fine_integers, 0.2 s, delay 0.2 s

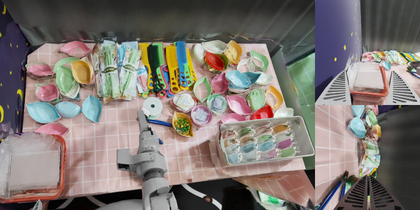R 612 -68 90, 91 3 -41, 41 2 91, 2. L 348 270 252, 92 0 -38, 0 -100 1, 119. Camera 314 -5 941, 36 -14 -92, -12 -99 10
61225,-6761,9040,14854,15482,9991,176,34812,26962,25224,26094,97,17409,11897

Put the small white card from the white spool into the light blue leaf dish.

51584,-8038,8984,14951,18230,9314,0,34812,26962,25224,26094,97,17409,11897
